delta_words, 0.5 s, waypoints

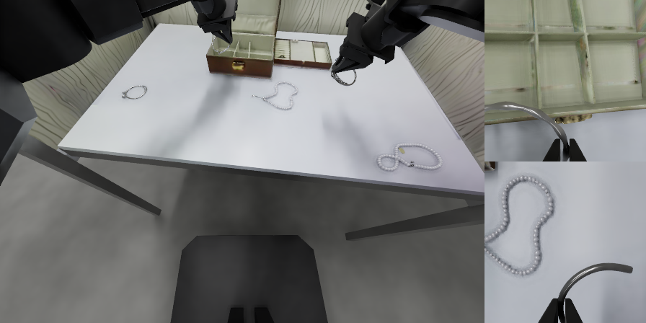R 229 225 393, -19 89 42, 96 26 -11, 4. L -39 237 567, 30 88 37, 95 -23 -22, 5. Base. Camera 361, 0 86 50, 100 0 0

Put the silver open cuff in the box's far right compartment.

R tipright 1 close 4 L right 0 close 5 B520496501
